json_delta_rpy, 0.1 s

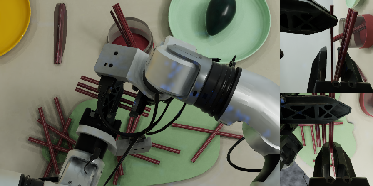R 294 -19 109, 6 19 -98, 94 -35 -1, 5. L 323 28 102, 93 -36 -1, 3 12 -99, 18. Camera 26 -20 833, 36 2 -93, 0 -100 -2

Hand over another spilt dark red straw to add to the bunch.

{"right": {"grip": 0.00}, "left": {"grip": 0.23}}
